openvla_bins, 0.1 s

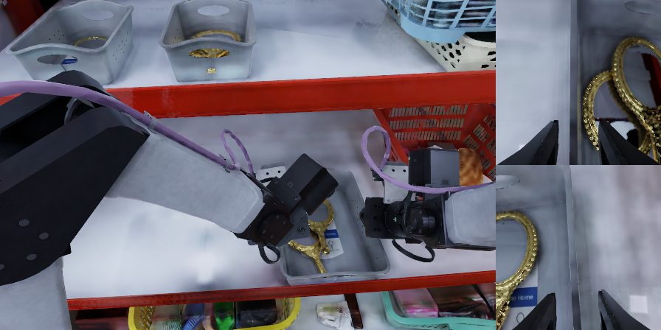R 238 97 635, -11 11 99, 99 4 10, 29. L 54 103 628, 10 12 99, 98 -16 -8, 27. Camera 566, -3 -74 -67

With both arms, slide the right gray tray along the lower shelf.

128 130 130 128 128 128 84 128 130 130 128 128 128 79
